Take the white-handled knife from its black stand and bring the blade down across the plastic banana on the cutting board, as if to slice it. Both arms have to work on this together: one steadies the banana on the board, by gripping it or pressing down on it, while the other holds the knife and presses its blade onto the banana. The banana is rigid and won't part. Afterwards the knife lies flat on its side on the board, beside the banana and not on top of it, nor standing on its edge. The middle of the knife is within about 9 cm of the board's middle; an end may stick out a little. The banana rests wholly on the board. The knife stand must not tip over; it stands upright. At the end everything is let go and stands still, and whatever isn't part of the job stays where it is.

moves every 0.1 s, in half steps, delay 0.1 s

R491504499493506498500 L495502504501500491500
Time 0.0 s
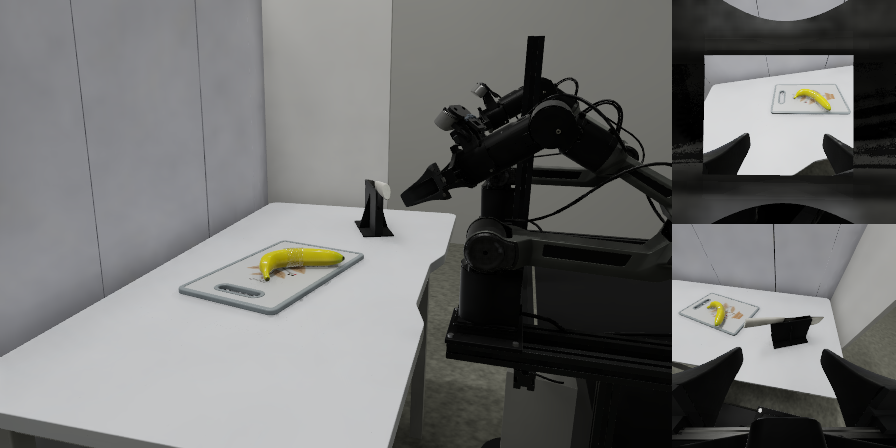C516 R571544600414549512513500599100 L528551466425553539547503588100

R484510497485510498500 L490506509500500481500
R471516494472518496494 L482510516502500466500
R460520492463522497494 L477508522504500459500
R453520492458522499493 L474508529507498454500
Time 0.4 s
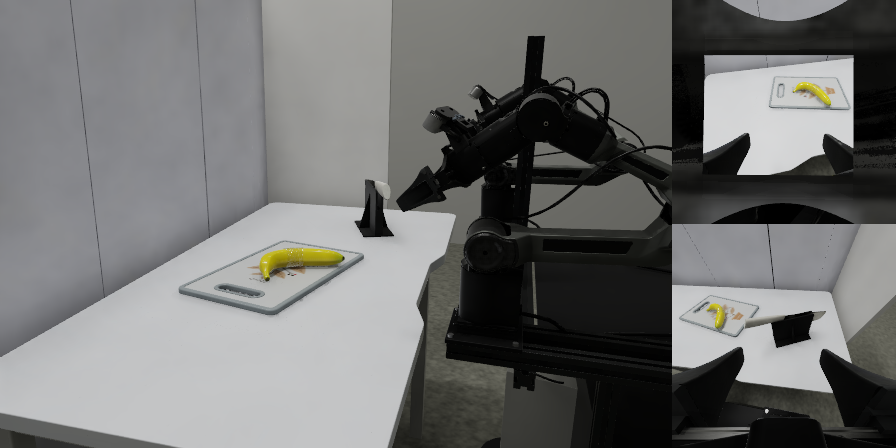C516 R569547599416553512520509598096 L526553467432562538547498588100

R451520492456522501500 L470508530505494455500
R453518492456520501494 L464508532503492455494
R453518492456520501500 L463508535505490456494
R453516492456518499494 L461510542505486456495
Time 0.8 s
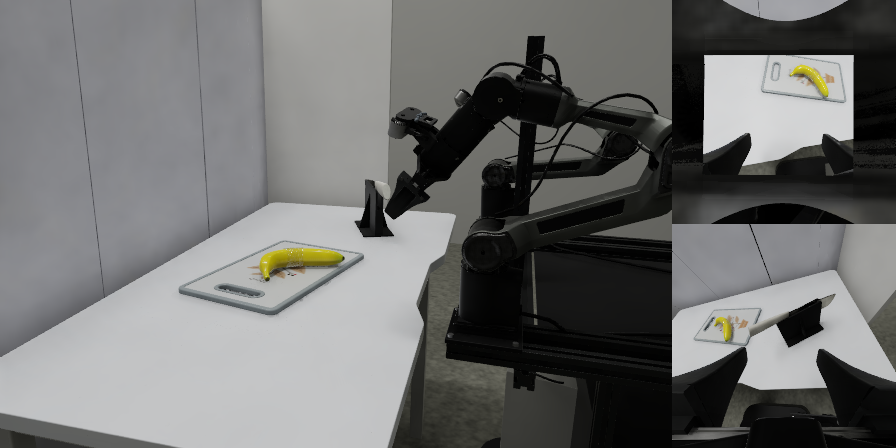C516 R562551597418557509531531590088 L521556470450579536542485590096

R454518493456518499500 L457512545506484458500
R454518493455518497494 L454514546506478458500
R456518495455518497500 L449516545505476461500
R456518495455518495494 L447516552506474460495
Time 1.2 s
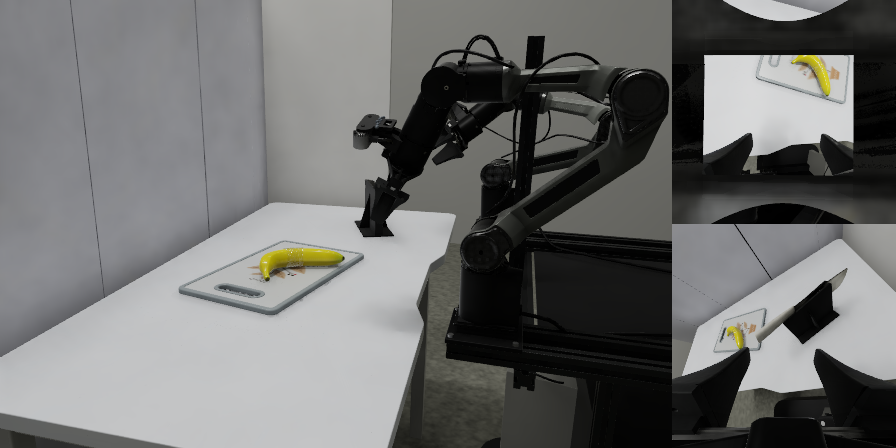C516 R556554595420560501540551576081 L515559476468589533528475593092

R456518495455518495500 L444518555507470462495
R456518495456520493495 L441520560506468465494
R456518495456520493500 L439522561507466468500
R456520495456520493494 L436524564508462470495
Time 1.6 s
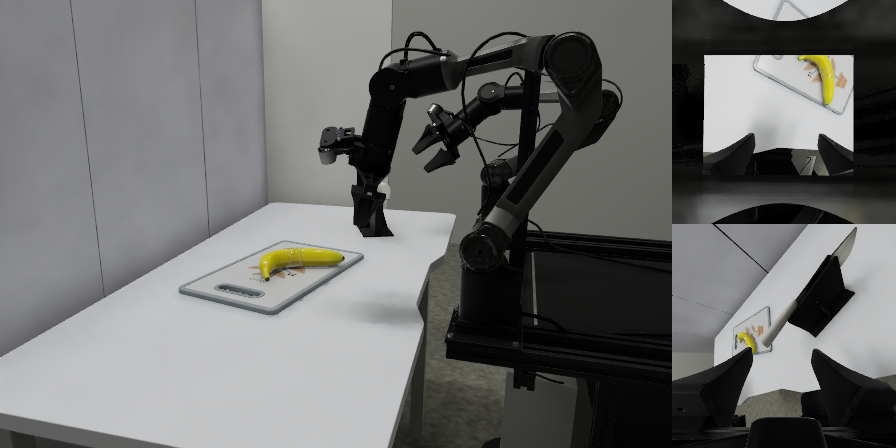C516 R549558594423563493549566557074 L505563484483594530506470595085

R456520495458520492495 L436524564506460473500
R470514499471514494500 L456514547505472482500
R470514499473516494500 L456516545505472484500
R467516496470516491500 L451520551507468483500
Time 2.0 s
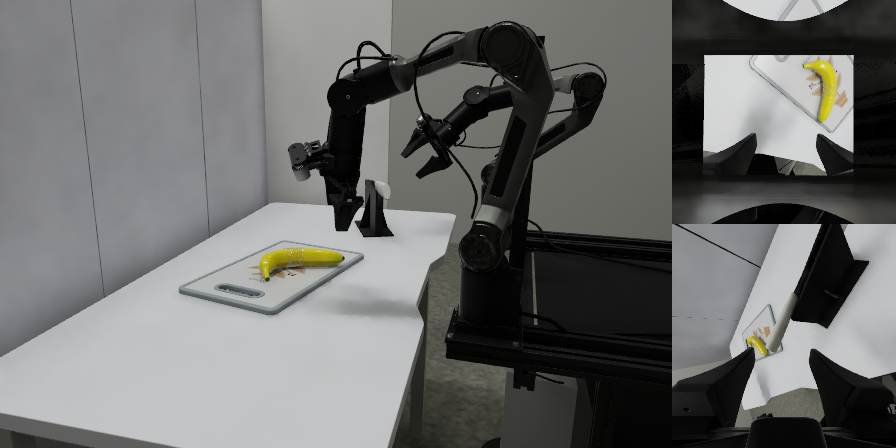C516 R544561593425564486556574537069 L496567492491595529483470594081

R472514498475514493500 L459516544506474486500
R468514498475516493492 L456518547506470486494
R463516497470518492492 L450520553506468486494
R468512498477516493500 L458516547507472487500
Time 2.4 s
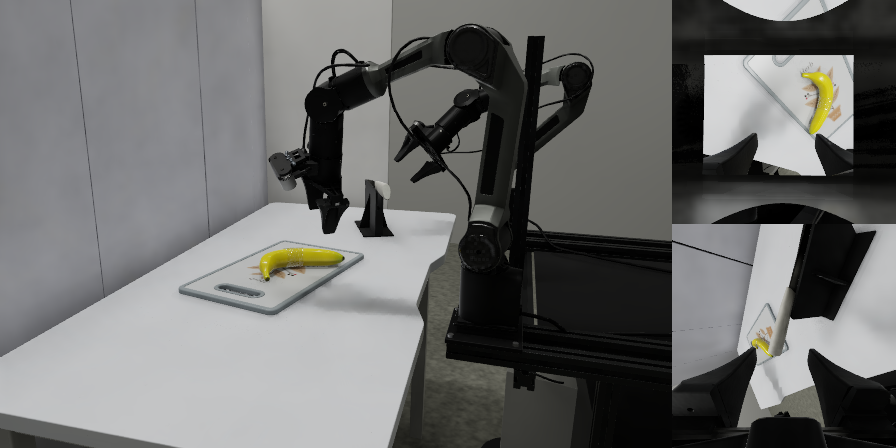C516 R539564591427566482563575521064 L488570498494595529466471589077

R470508499479516494500 L455518550507470489500
R473508500481514493500 L450520553508466487500
R475504501486512496500 L458516547507472489500
R482500503493508498500 L457518549507468489493
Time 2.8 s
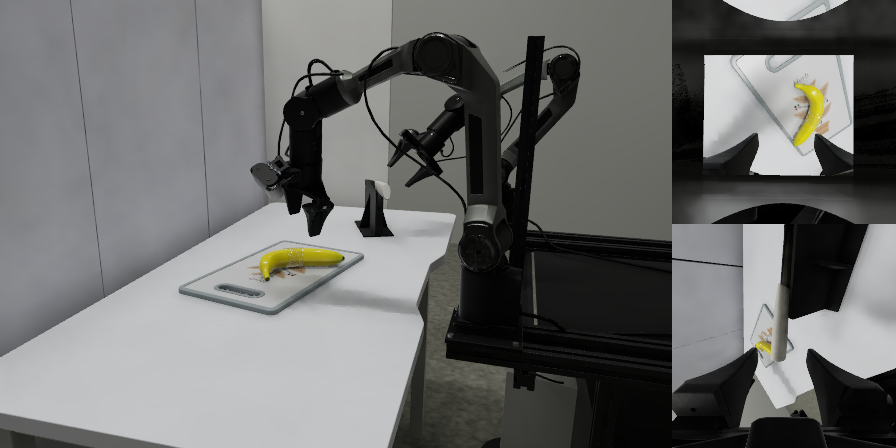C516 R536566590429567479567574506062 L480574505495595530449471581076

R489496504 L452520553507466489493
R491496505 L458518547508472491500
R493496504 L461516544508474491500
R493496504 L464514540508476491500
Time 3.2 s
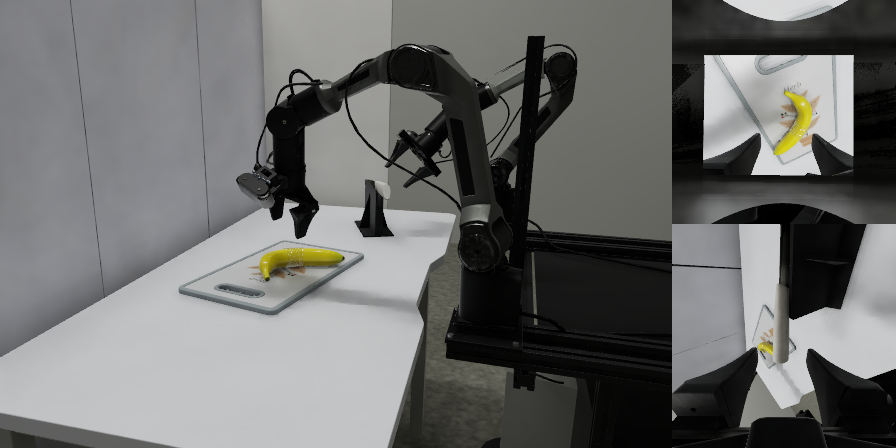C516 R535566590429567479568573503062 L473577511494595532435472571069

R495498504 L466514540508476493500
R497498503 L473512536506480494500
L482508529505486494500
L485506526505488496494
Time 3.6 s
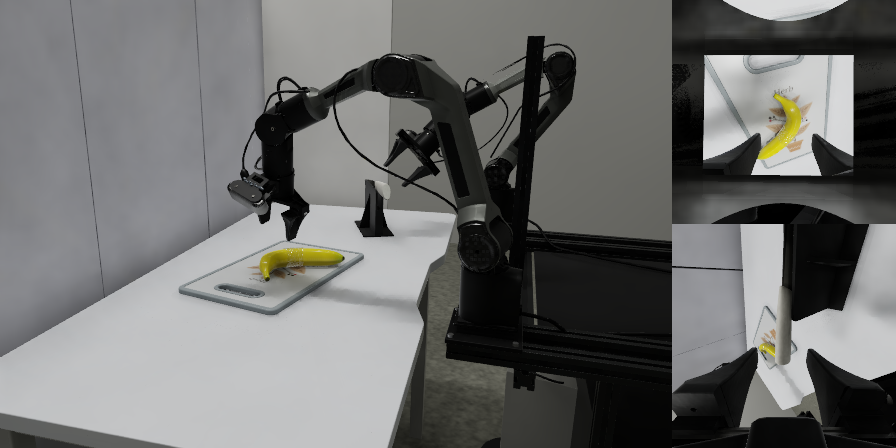C516 R534566591428567480568573502062 L467580516493594533426473562069

L488506523505490496494
L488506523505490496500
L488504523505490496500
L488504523505490496500
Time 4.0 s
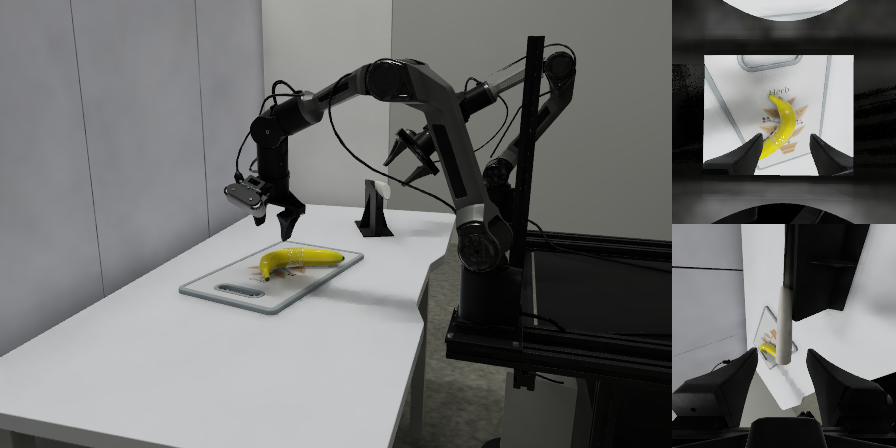C516 R534566591428567480568573502062 L465581518492594534422473557064

L488506523505490496500
L491504519503494497500
L497502516
L500500515
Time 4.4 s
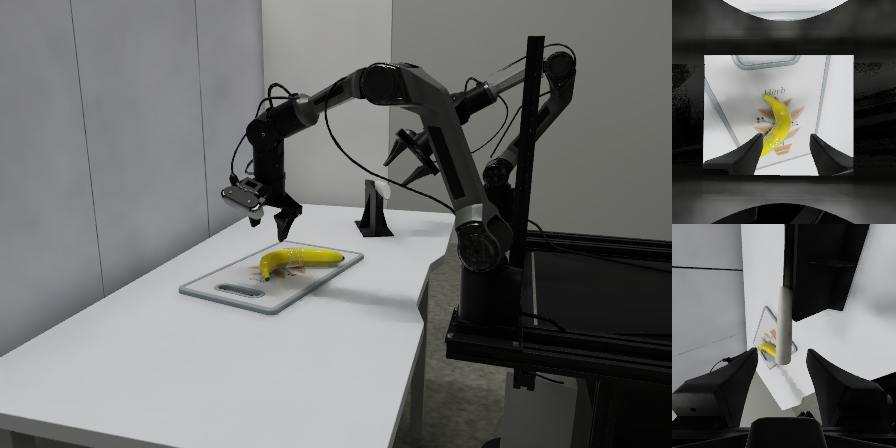C516 R534566591428567480568573502062 L463582519492593535420473553064

L502500512
L504500511
L503500510
L504500507
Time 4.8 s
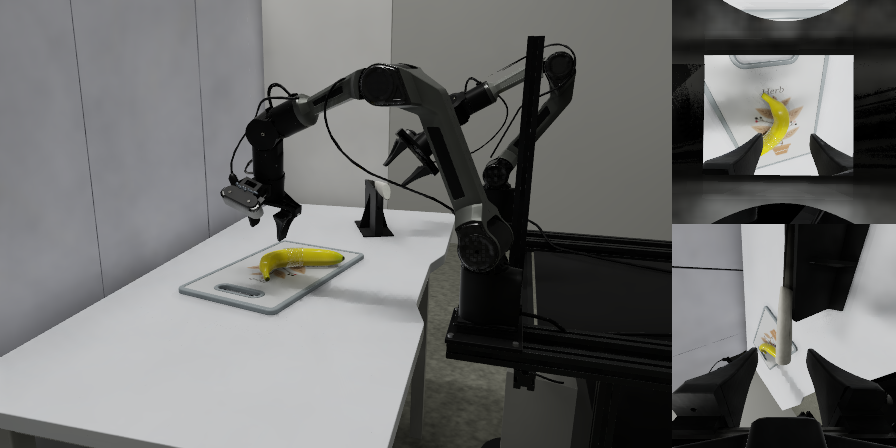C516 R534566591428567480568573502062 L463582520492593535419473553064

L504500505
hold
hold
hold
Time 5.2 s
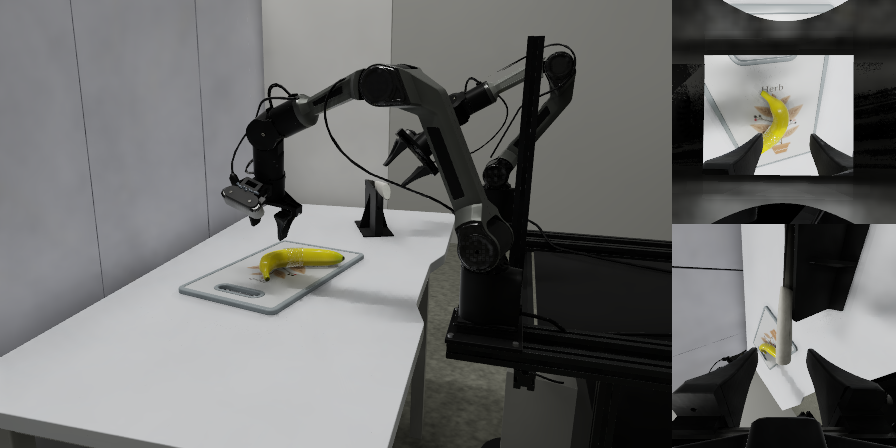C516 R534566591428567480568573502062 L463582521492593535419473553064

hold
R484518495499500503500 L500530506
R470530491 L497554511
R468532491 L498558513
R473530494 L497556511
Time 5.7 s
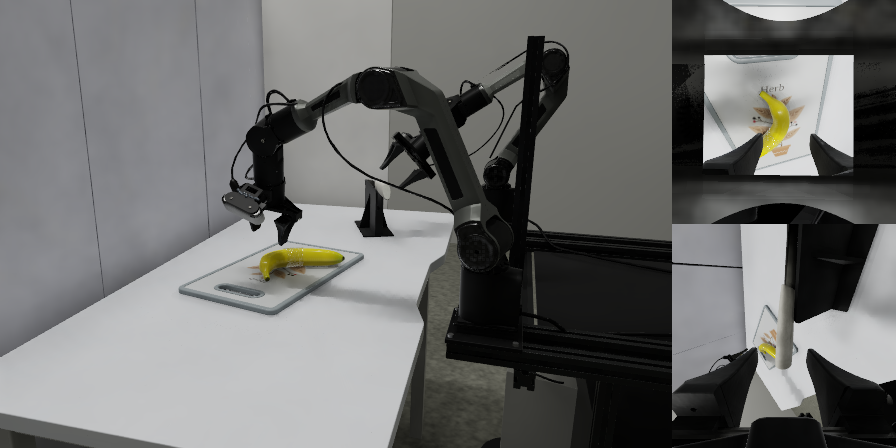C516 R531568590428567479568574503062 L463586522493593535419474552064

R480528496 L497548511
R484524497 L497542511
R489522497 L499536509
R494516500 L499526504
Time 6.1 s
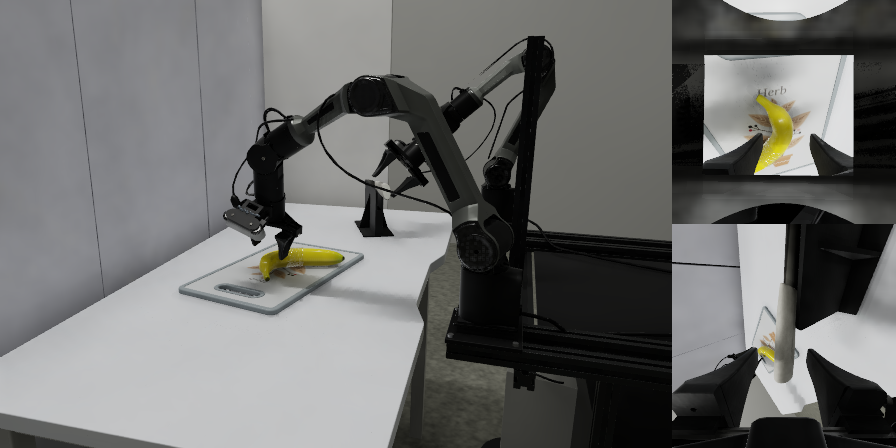C516 R527573589428566479567574503062 L463594524493593535418474552064

R496516499 L497522505
R495516497 L497520505
R495516497 L497522505
R495516497 L497520505
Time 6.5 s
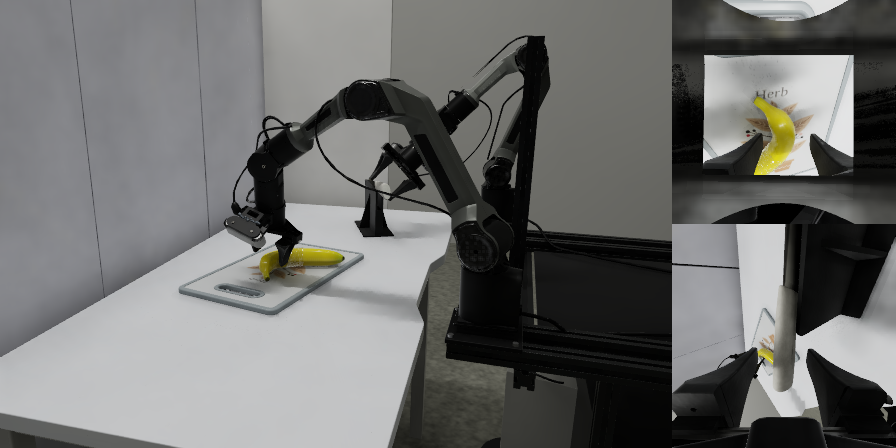C516 R525574589428566480567574503062 L463597525493593535418475552064

R495514497 L495518506
R497512499 L495514506
R499510498499502498460 L497510503501500504460
R502506499499502498460 L496504501501500504460
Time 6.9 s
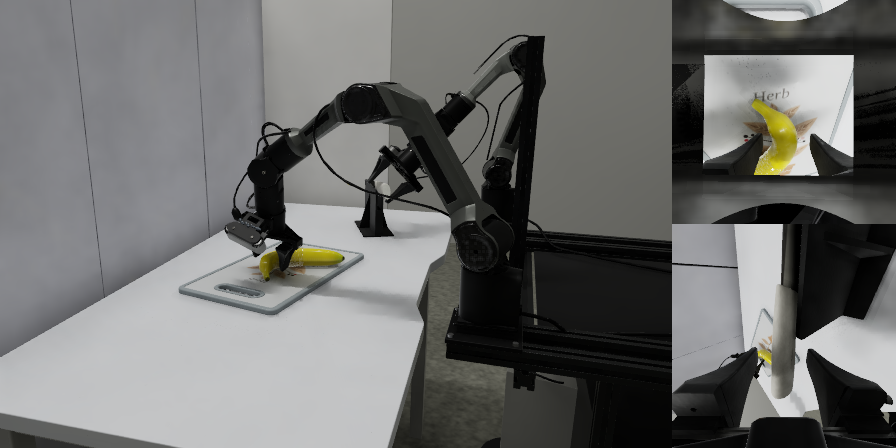C516 R523576588428567480568574503054 L463600526494593535418475552056

R504504499499500498460 L496502501501500504475
R504504501500500500473 L499504498501502502491
R503502501500502500475 L499504498501502502492
R504502499500500500475 L499502498499502503493
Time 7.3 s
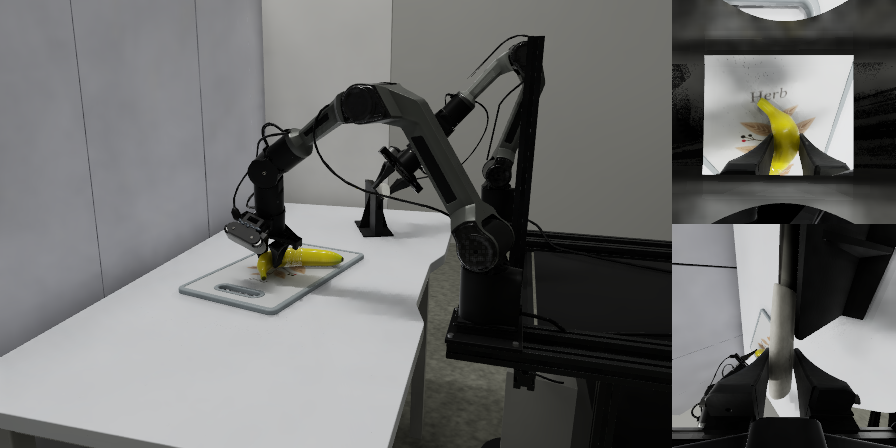C516 R523576588428567480568573503027 L462600527493593536418474552032

R502502499499500498475 L499502496
hold
hold
hold
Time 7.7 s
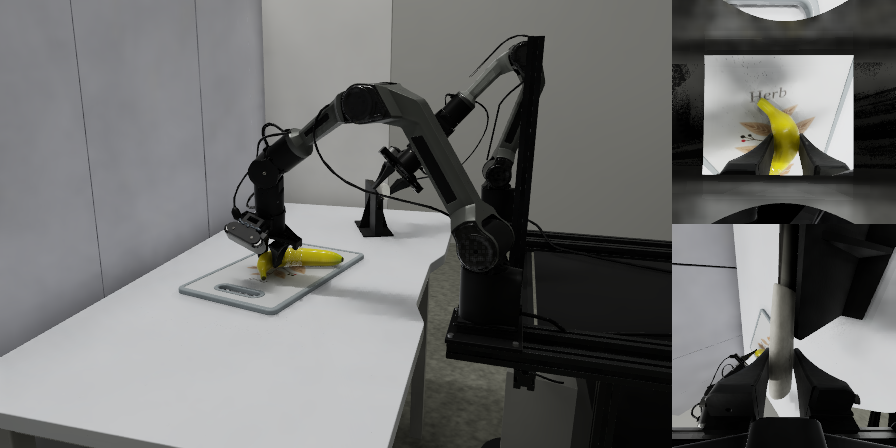C516 R524577588428567480568573503026 L462600527492593536419473552032

hold
R502492499
R502482499
R500466500
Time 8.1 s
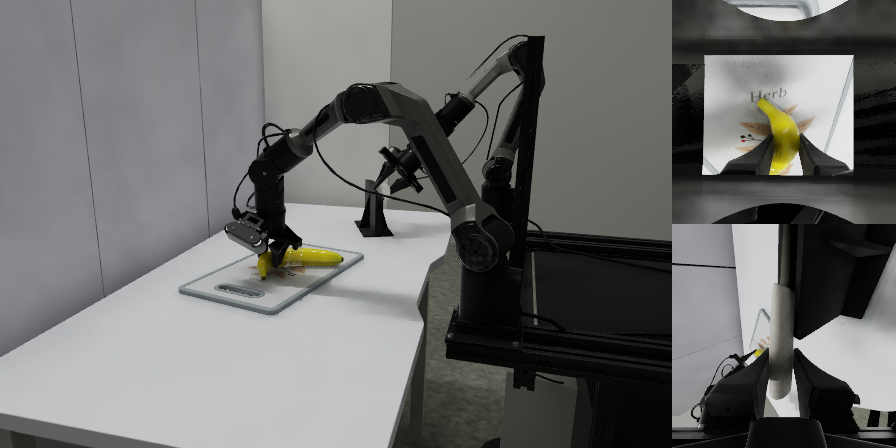C516 R524577588429568480569573502026 L462600527492593536419473552032

R496448501
R492430500502500506490
R491418499502496508490
R493400498504496507490
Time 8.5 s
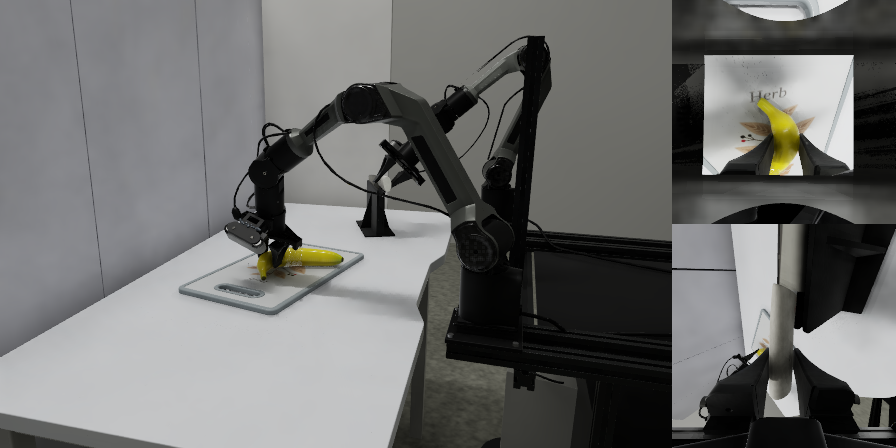C516 R524571589430569480570571499026 L462600527492593536419473552032

R495388497504496507490
R485398473503486503490
R476414449503476501490
R469452428502468499490
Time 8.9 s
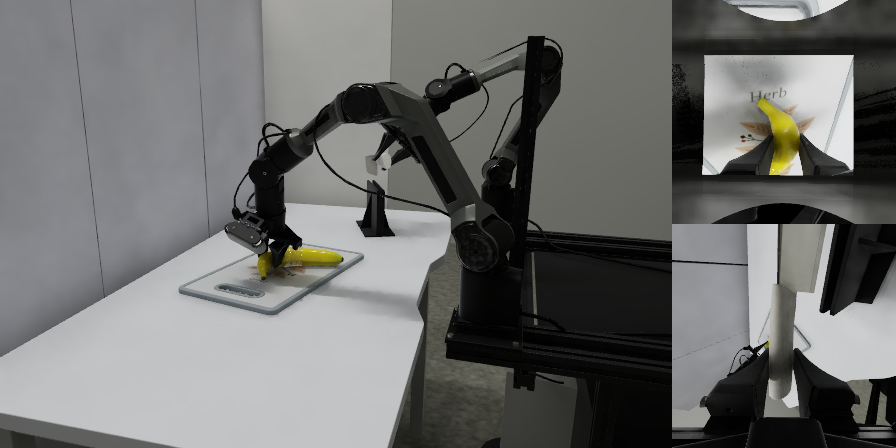C516 R523557585432569477571571502026 L462600527492593536419473552032

R465486423502468499490
R465506421502468499490
R471502446503476501490
R464496446502478506490
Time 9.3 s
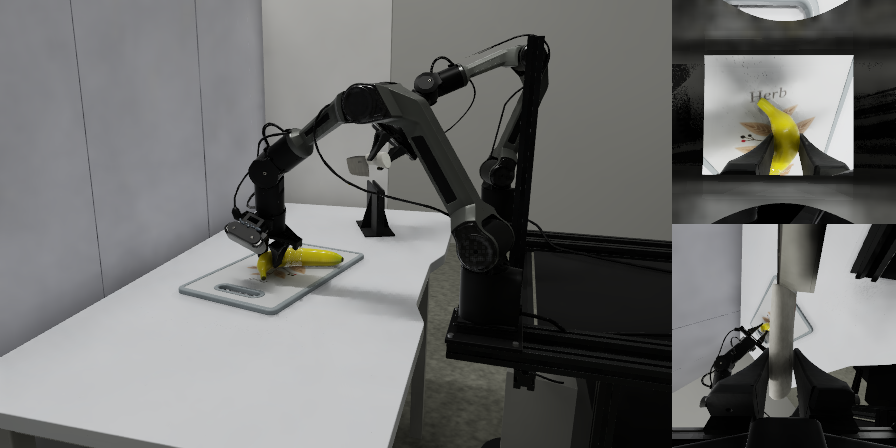C516 R520557573441573465573566515026 L462600527492593536419473552031

R459496437500478508490
R455500424500474508490
R463494442499482509490
R461492443499482511490
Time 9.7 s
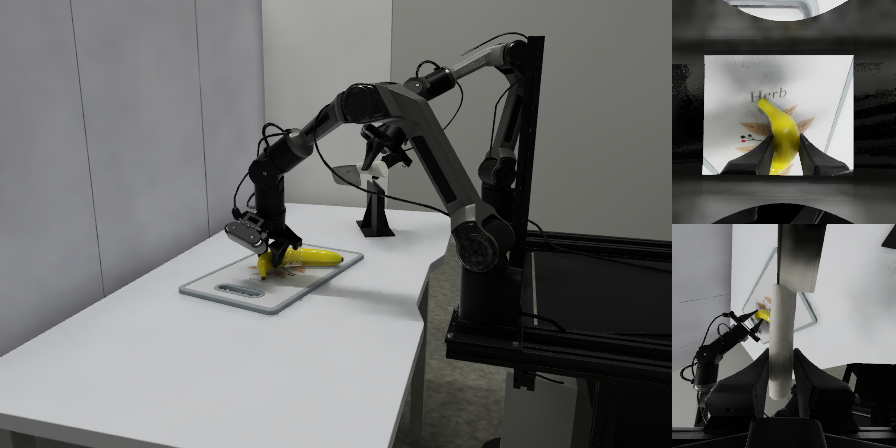C516 R516561563448574458573564524026 L462600527492593536419473552031

R457494436499482511490
R451498425499478511490
R461494443499484511490
R461494443500486513490
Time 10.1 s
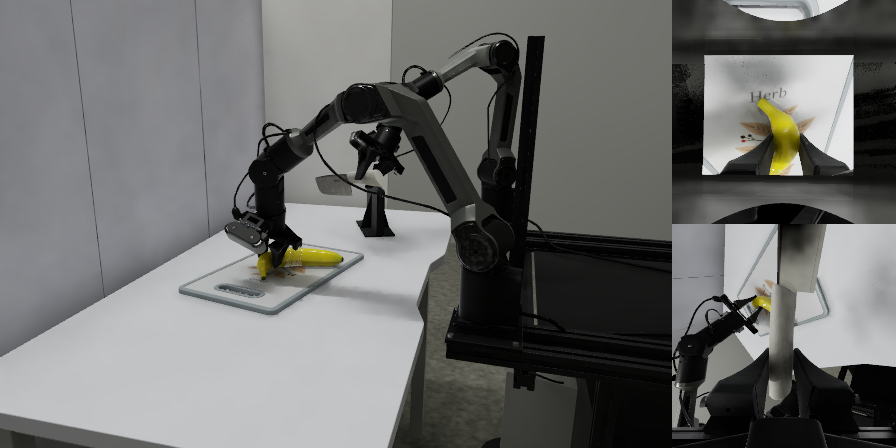C516 R512564552454575452571563531026 L462600527492593536419473552031

R457496436498484513490
R453498423498482513490
R461492441498486513490
R461492441498488515490
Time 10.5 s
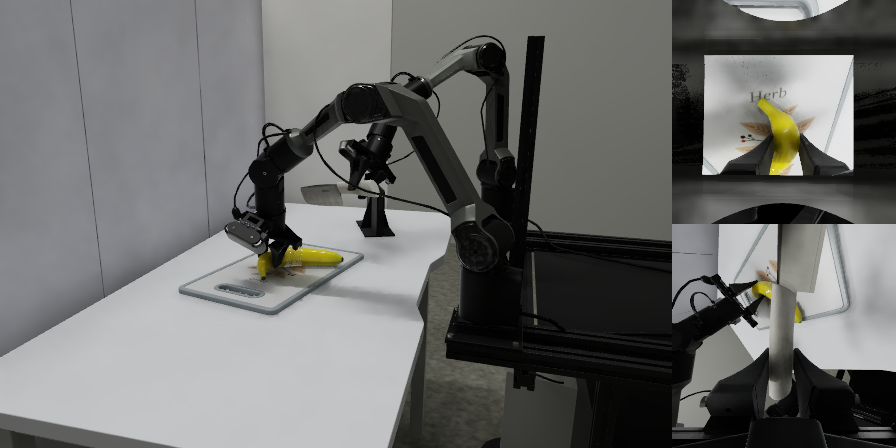C516 R508568542458574448568564537026 L462600527492593536419473552031

R456494434497488516490
R453498423497486516490
R463492440497488516490
R462492439497488516490
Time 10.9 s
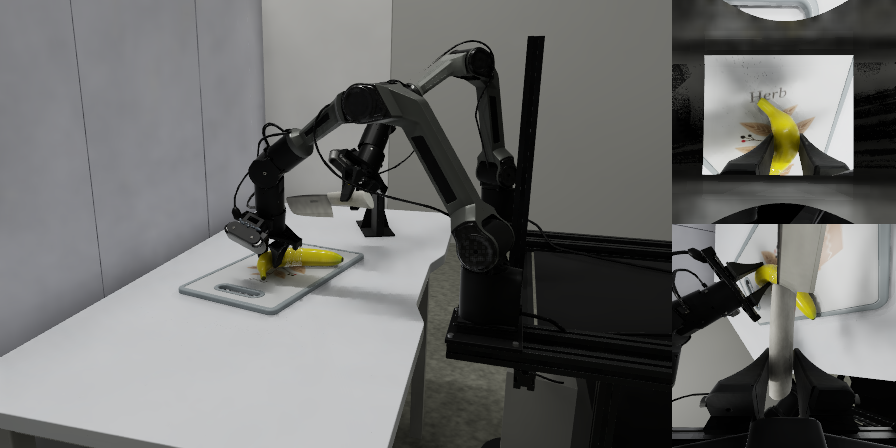C516 R503571532461573444564565541026 L462600527492593536419473552031

R459492437497490518490
R459492435497490518490
R463488442497492516490
R468482460496494514490
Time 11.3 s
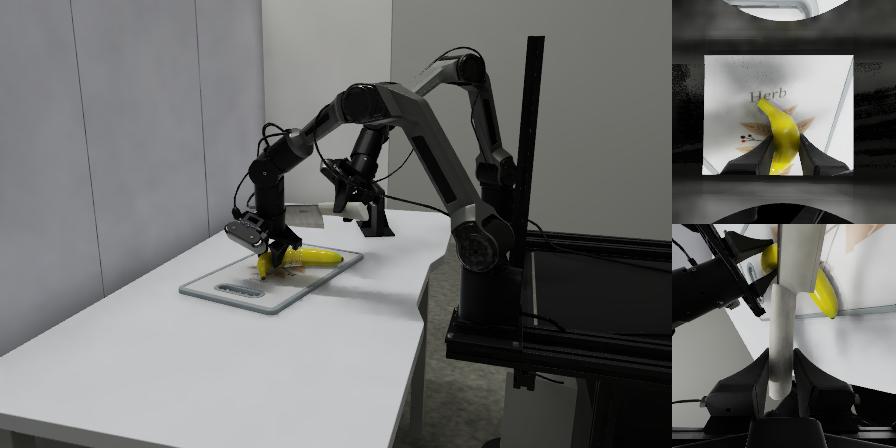C516 R500575522462572442559567544026 L462600527492593536419473552031

R471480467496494514490
R472480471497496516490
R474478470497496516490
R477478474496496514490
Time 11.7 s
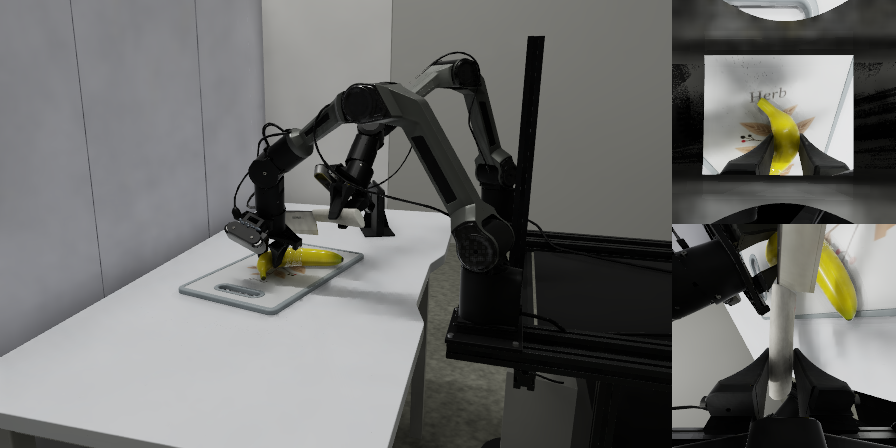C516 R497577517463571440557568546026 L462600527492593536419473552031

R478476476496496514490
R478476477496498514490
R478476477496498514490
R478476477496498514490
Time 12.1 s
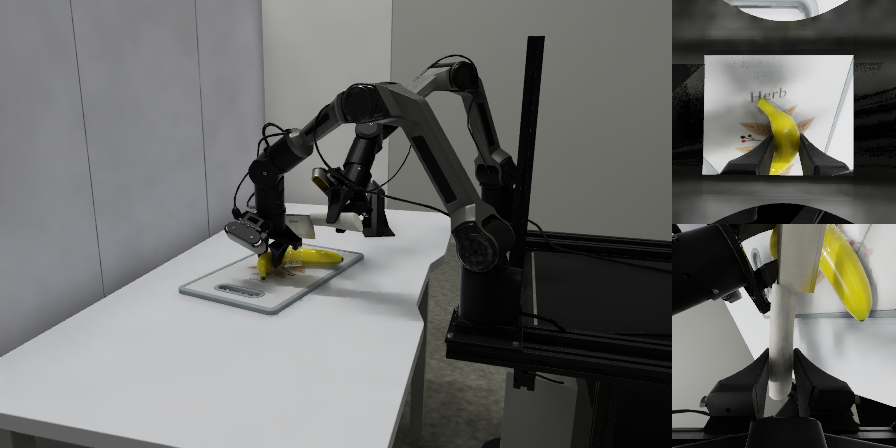C516 R496578514463570439556569546026 L462600527492593536419473552031

R480472483498498513490
R482470489498498513490
R483470493497498511490
R483472493497498511490
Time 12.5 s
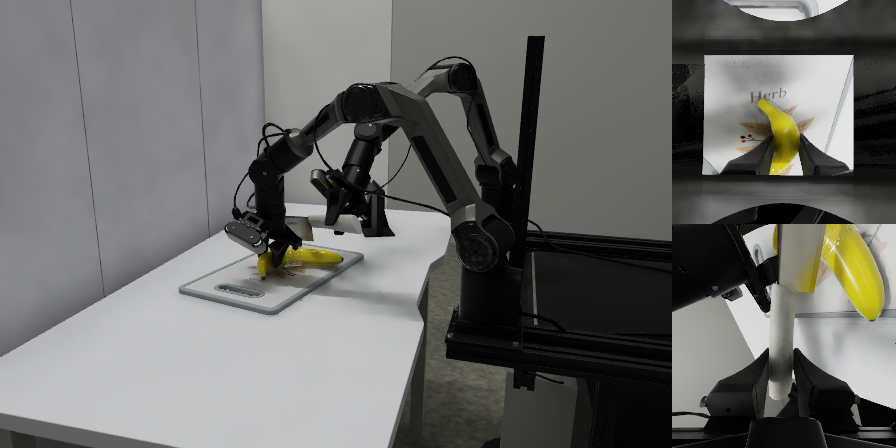C516 R496578512463570439555570546026 L462600527492593536419473552031

R484472495497498511490
R486472494499498511490
R488476495499500509490
R491482499498500507490
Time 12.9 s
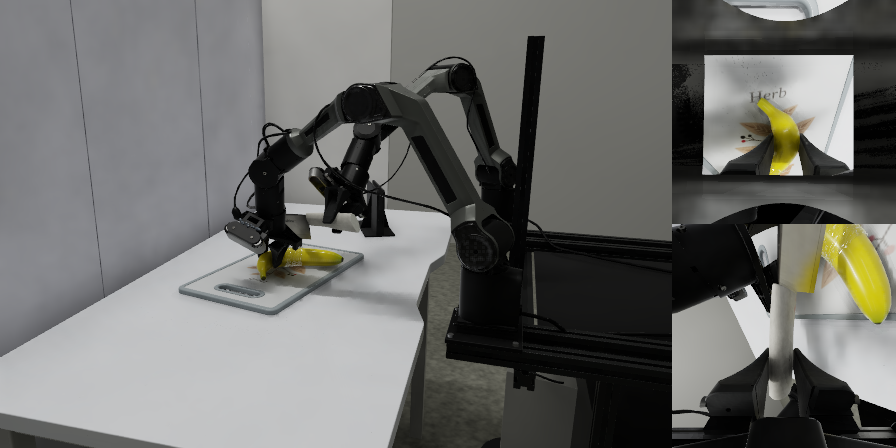C516 R494577512461568438553571546026 L462600527492593536419473552031

R496488499
R498490501
R498490501
R500494500
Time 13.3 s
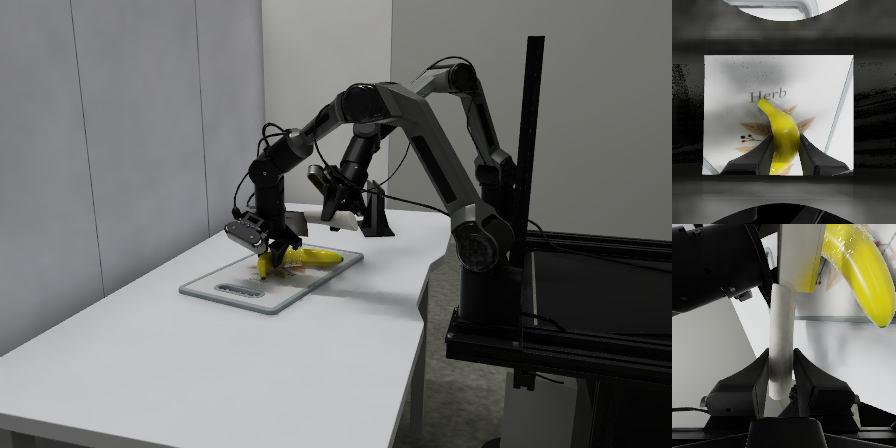C516 R494576512460567438551573546026 L462600527492593536419473552031

hold
hold
hold
hold
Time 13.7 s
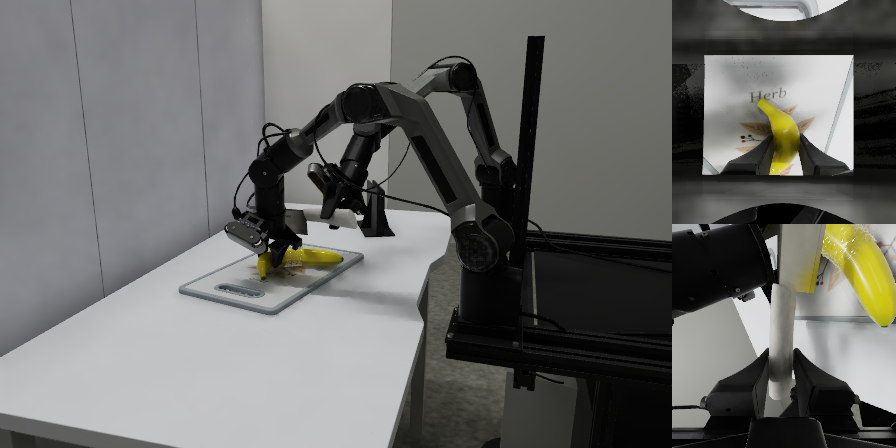C516 R493575512460567438551573545026 L462600527492593536419473552031

hold
R496516499503506501490
R491528497501514504490
R492528496501512502490
R496536495502510499490
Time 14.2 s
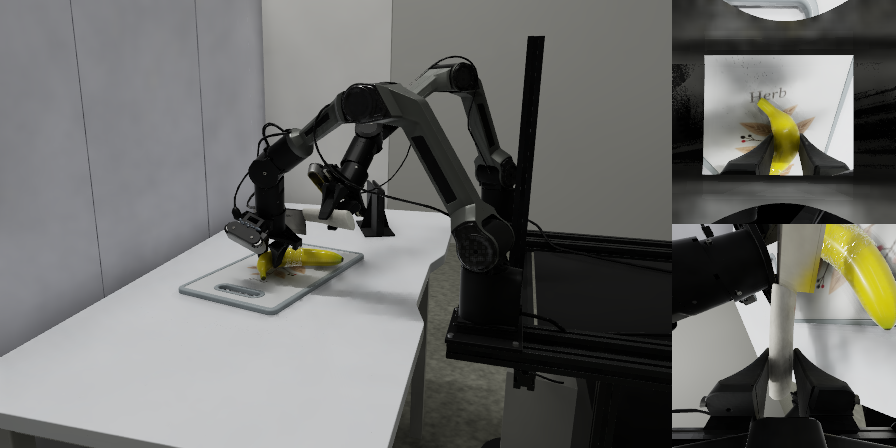C516 R492576511455566439551574543026 L462600527492593536419473552031

R497540497504508499490
R499540498504506499490
R500538500
R502536499
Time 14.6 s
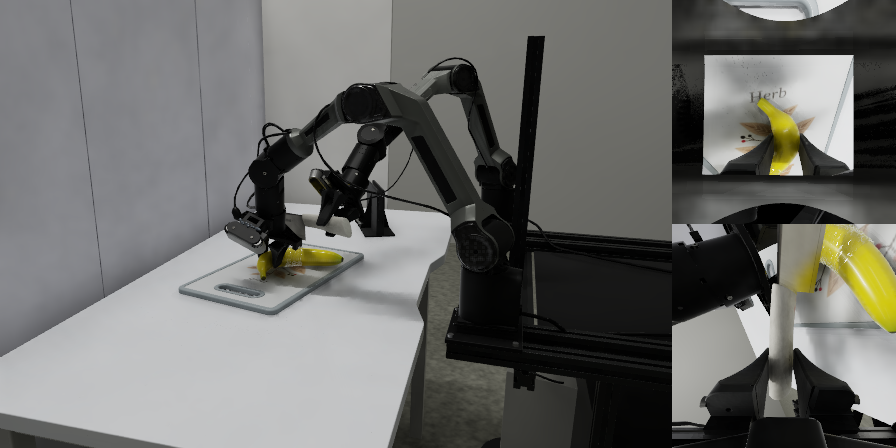C516 R491579511452565442552575541026 L462600527492593536419473552031

R502534499
R504536501
R504536501
R504534501
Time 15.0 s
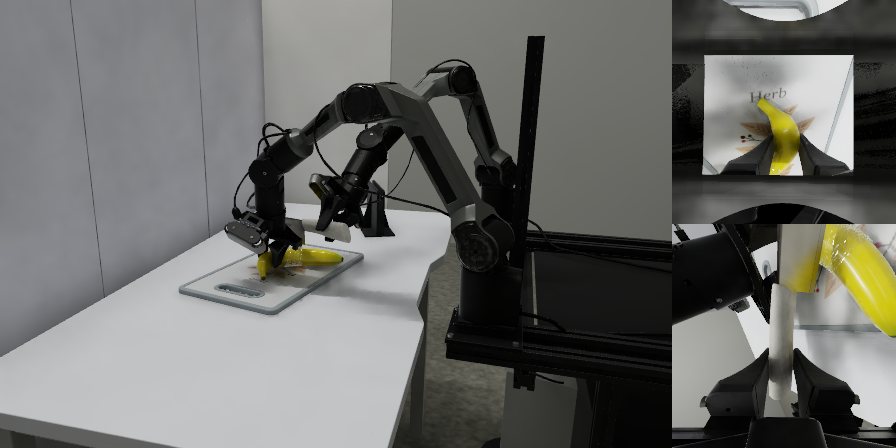C516 R491581511451565442552575541026 L462600527492593536419473552031

R504528501
R504524501
R504520501
R504520501
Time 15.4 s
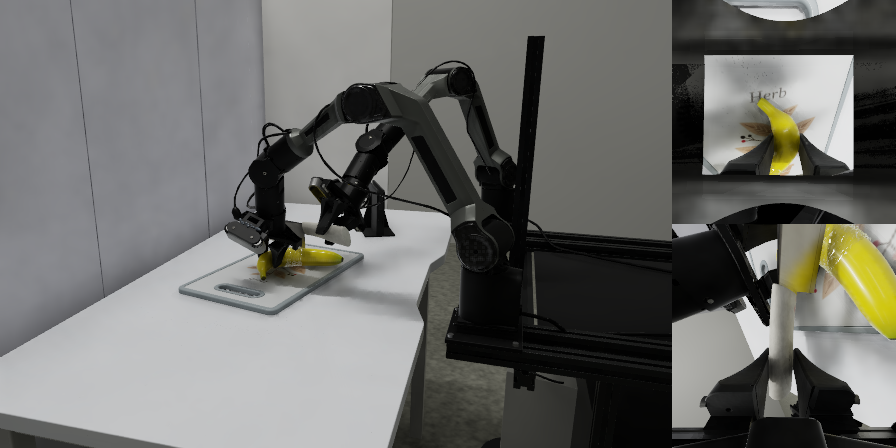C516 R491583511451565442552575541026 L462600527492593536419473552031

R506520500
R506520500
R504518501
R504510501
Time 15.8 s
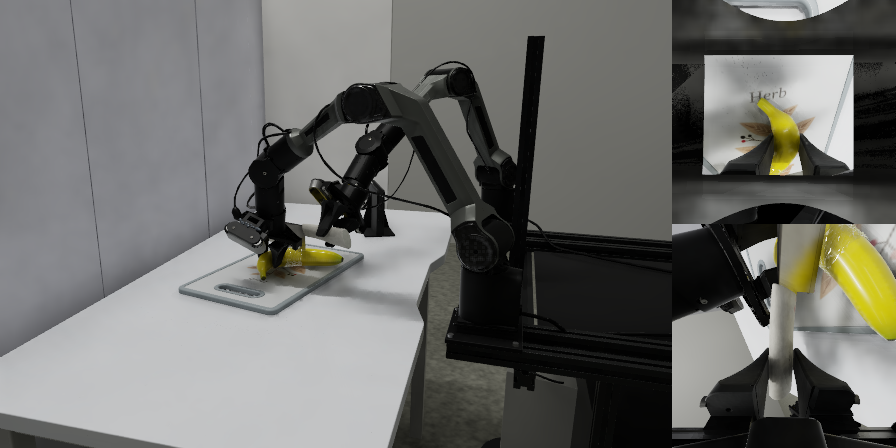C516 R491584511451566442552575541026 L462600527492593536419473552031

R504510501
R504508499
R504508499
R504508499
R502506499
R502506499
R502506499
R502506499
R502506499
R502506499
R502504499
R502504499
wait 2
R501488502
R500472500
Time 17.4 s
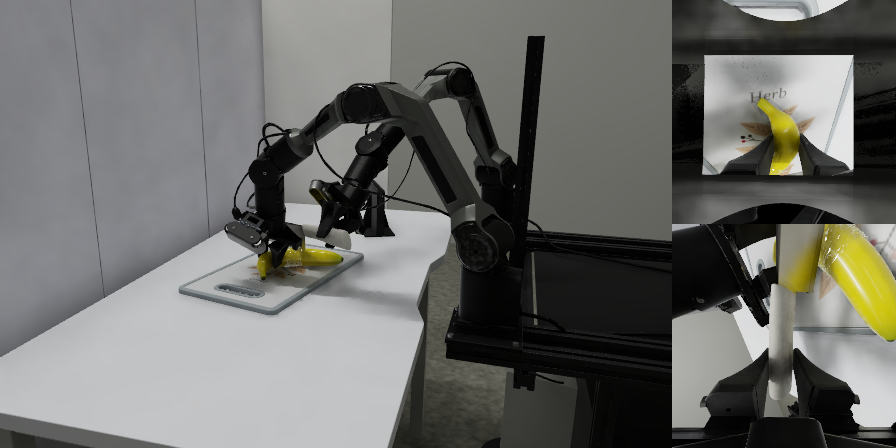C516 R491584511452566442552575542026 L462600527492593536419473552031

R499444503500500500490
R499416503501496504490
R492418513511484513490
R479424526520474525490
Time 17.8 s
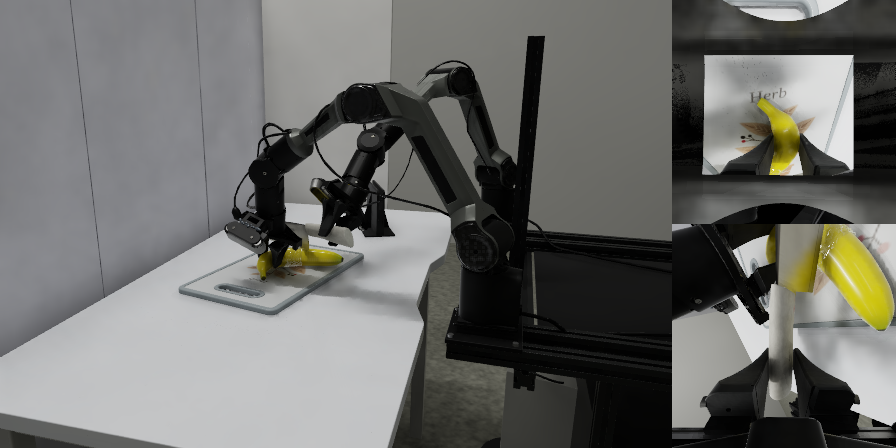C516 R493583511456570444557570543026 L462600527492593536419473552031

R467438535527468533490 L501500502500500500524
R463448541530466535490 L501500502500500500524
R463456541532466534490 L501500502502498499519
R463460541532464536490 L499496503503498501506
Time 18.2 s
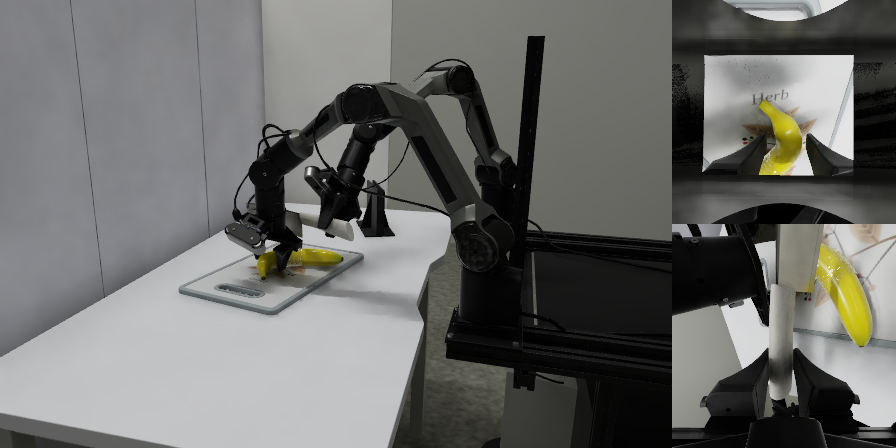C516 R491580516459574447543567561026 L463601526493593535419474553055

R464466540534462534490 L499472496
R464470540535462531490 L500448492
R465468536532466530490 L503424482
R466466534530468528490 L507408475
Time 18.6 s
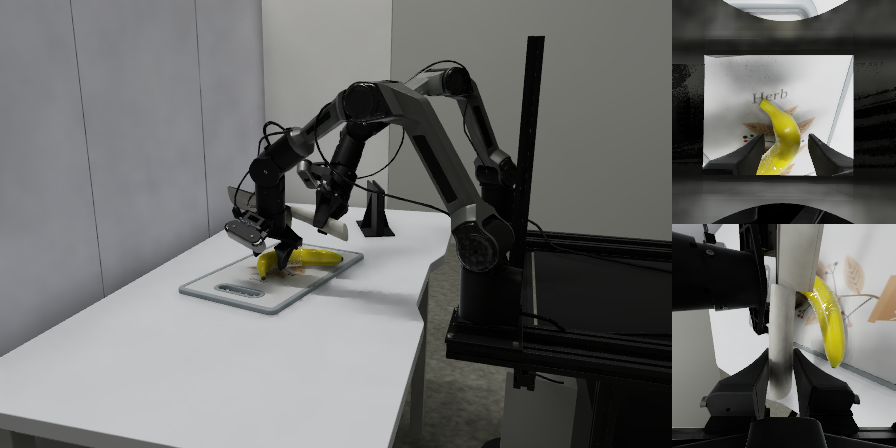C516 R488581522462580453523558578026 L463598525491593536419473552059

R469464529523472526490 L509412474
R469464527522474524490 L512428457499494498500
R469464527522474524490 L514442439499490496500
R467464527522474524490 L517450428499486496500
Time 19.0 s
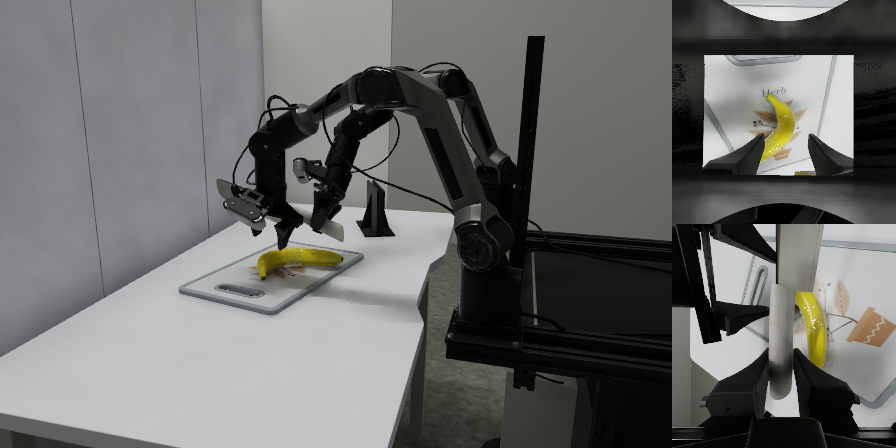C516 R486582526463583459508547588026 L463586520491593536418472551059

R471462520515482522490 L515466447499490496500
R471462520515482522490 L516472445499488498500
R471462522517480522490 L518472436499486498500
R468462525522476523490 L520470423499482498500
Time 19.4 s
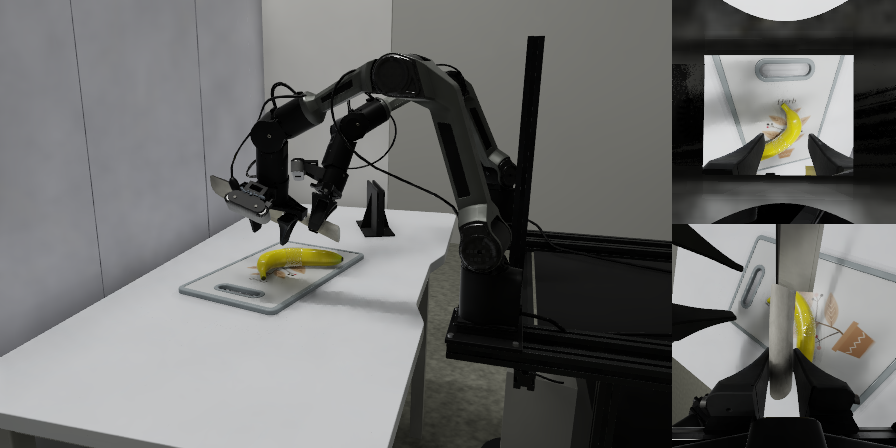C516 R485583529464586464498538592026 L465581510490593534414474545059

R471460520517480520490 L512474440499486498500
R471460520517482520490 L514474439500484500500
R469462522519480519490 L519474433500482500500
R468462525521478521490 L522470422500480500500
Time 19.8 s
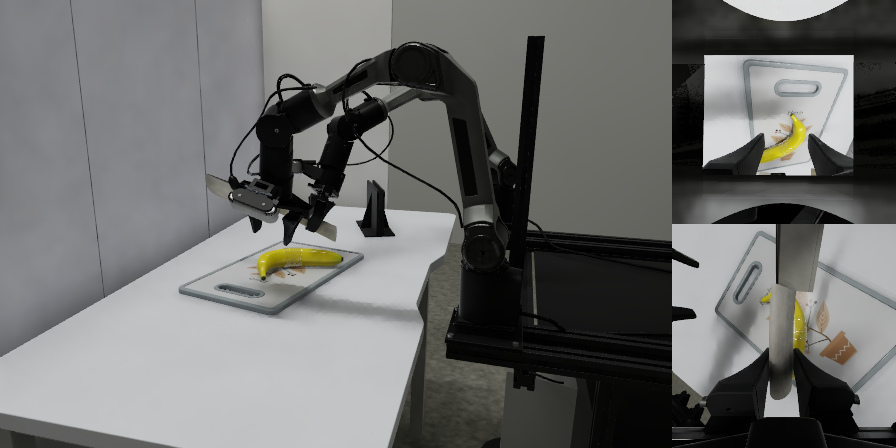C516 R483584532464588469488528595026 L467578498487594533410475537059

R471460520517482520490 L515474441500484500500
R471460520517482520490 L514476439501482502500
R469462522519480519490 L519476433501480502500
R468462525522478518490 L522472422501476504500
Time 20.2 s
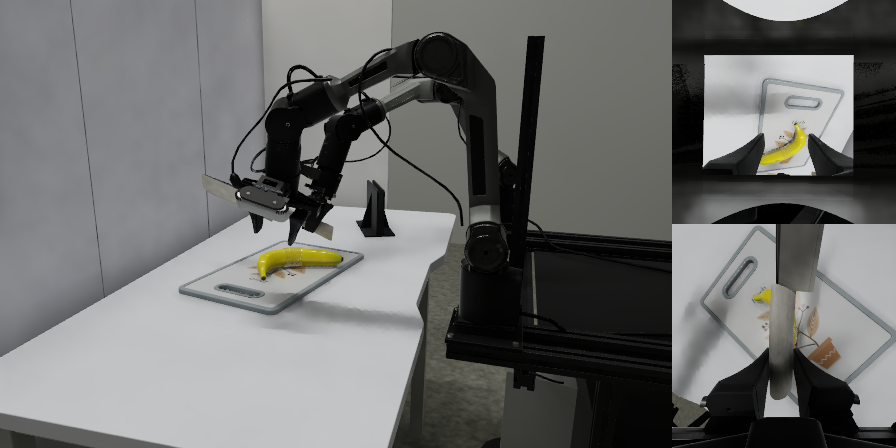C516 R482585535464590476479518596026 L469575487483594531407474527059

R471460520516482518490 L515476441501482504500
R468460525522478518490 L514476443501482504500
R465462530529474518490 L516476436501480504500
R461464537535470518490 L513480454501484502500
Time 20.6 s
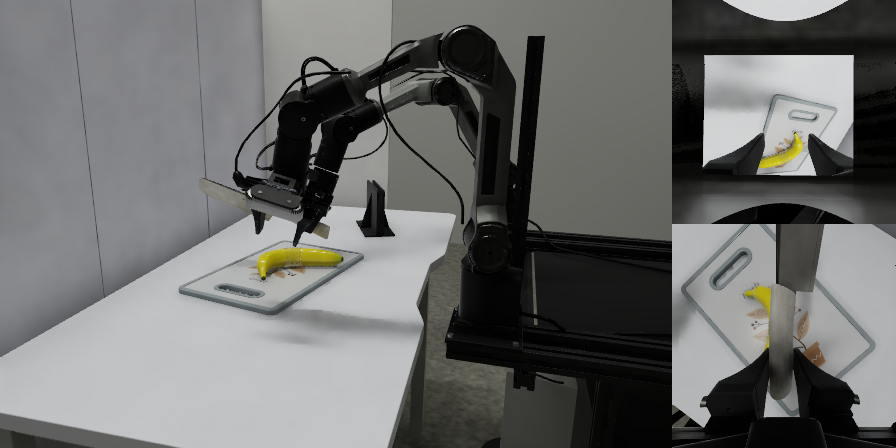C516 R480586539464592483469505595026 L472572475477593529405472515059

R462466539539468517490 L510486478501492502500
R463466537541468517490 L508492498
R463464535541468517490 L506494500
R465464534542468514490 L504492501
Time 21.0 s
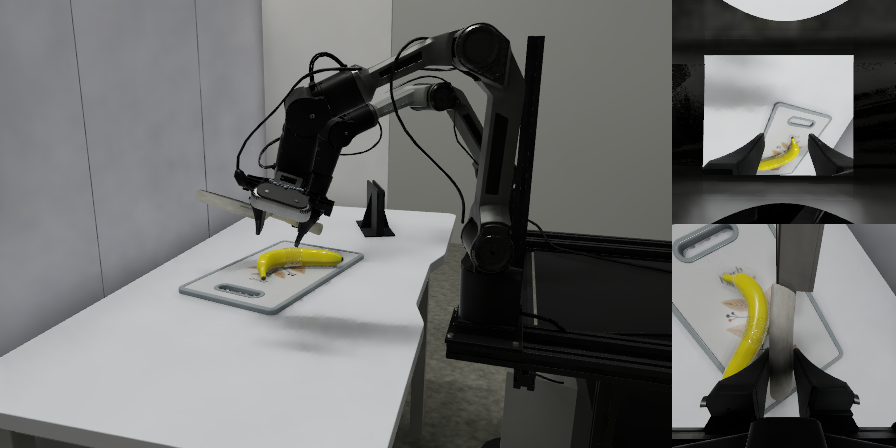C516 R476588545463593498455484588026 L472571471475593527405471510059

R464464532542470514490 L505492503
R465462534542470512490 L504494501
R465462534543472510490 L503496501
R465462534543474510490
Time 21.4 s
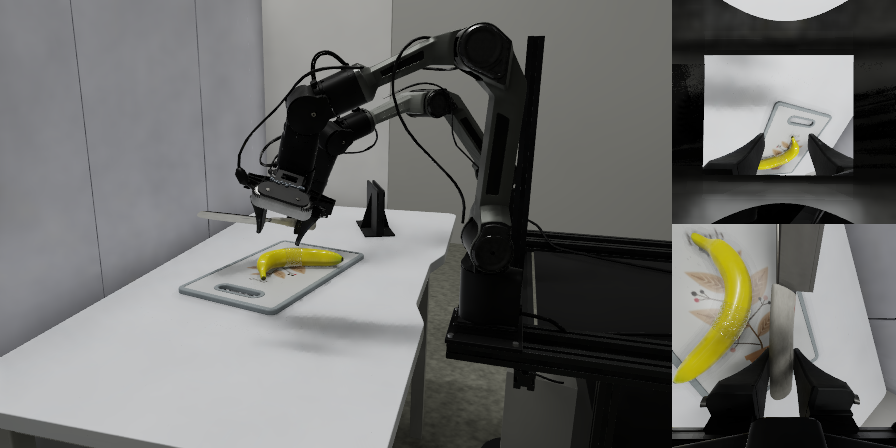C516 R473589551462591514442465573026 L473570471475593527405471510059

R466462534543474510490
R466468534544476507490
R466474534544476507490
R477492522532484507490
